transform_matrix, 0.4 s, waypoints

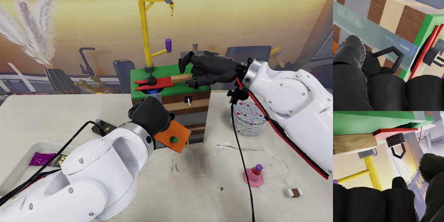R 516 -53 337, -9 88 -46, -90 -27 -34, 25, tips -31 -127 206, -18 -151 202, -30 -119 117, -5 -123 123, 0 -119 94. L 422 43 269, 51 10 -85, 77 -50 40, 25, tips -4 122 219, 1 151 207, -11 112 130, -3 124 111, 16 121 105. Camera 71 -10 673, 69 2 -72, -2 -100 -4
right matrix: 0.421 -0.902 -0.095 0.516 -0.382 -0.271 0.884 -0.053 -0.823 -0.336 -0.459 0.337; gripper: 0.025; thumb: -0.031 -0.127 0.206; index: -0.018 -0.151 0.202; middle: -0.030 -0.119 0.117; ring: -0.005 -0.123 0.123; little: 0.000 -0.119 0.094
left matrix: 0.389 0.766 0.512 0.422 0.860 -0.501 0.097 0.043 0.331 0.403 -0.853 0.269; gripper: 0.025; thumb: -0.004 0.122 0.219; index: 0.001 0.151 0.207; middle: -0.011 0.112 0.130; ring: -0.003 0.124 0.111; little: 0.016 0.121 0.105

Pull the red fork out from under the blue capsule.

right matrix: 0.475 -0.870 -0.133 0.546 -0.312 -0.308 0.899 -0.059 -0.823 -0.385 -0.417 0.352; gripper: 0.028; thumb: -0.030 -0.127 0.206; index: -0.018 -0.150 0.202
left matrix: 0.485 0.498 0.719 0.489 0.556 -0.810 0.185 0.031 0.675 0.310 -0.670 0.373; gripper: 0.000
